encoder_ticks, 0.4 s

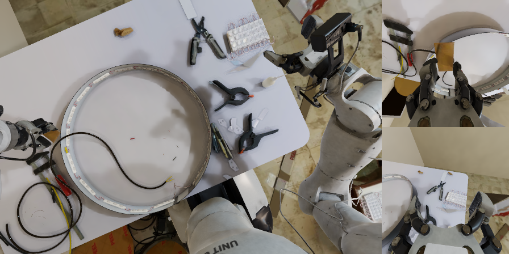R joints -87 -76 120 -127 -49 -26 59, 456 -342 287, 92 26 -28, 27 -96 0, 120. L joints 15 -43 -25 -68 15 46 -88, 503 371 156, 3 2 -100, 49 -87 -1, 35. Camera 341 -40 759, 0 0 -100, -40 -91 0
1055,1188,3414,601,1485,1754,2724,120,2223,1556,1765,1277,2219,2572,1051,35

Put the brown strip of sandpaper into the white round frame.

1055,1188,3414,601,1485,1754,2724,120,2244,1507,1859,1124,2173,2601,1140,31
